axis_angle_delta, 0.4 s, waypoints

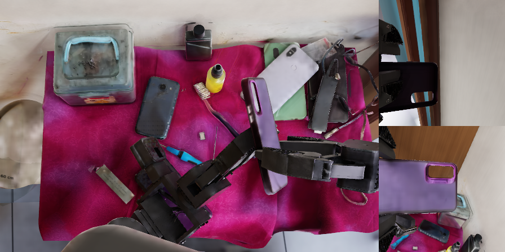R 291 -85 258, 18 90 -39, 34 -43 -84, 82. L 322 -96 229, 58 -62 53, -32 42 85, 25. Camera 157 7 912, 23 2 -97, 7 -100 0

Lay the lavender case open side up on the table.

right position: 0.0 0.0 0.0; rotation: 0.51 0.72 -0.48 0.1; gripper: 5.7
left position: 0.0 0.0 0.1; rotation: 0.60 -0.66 -0.44 0.5; gripper: 0.0
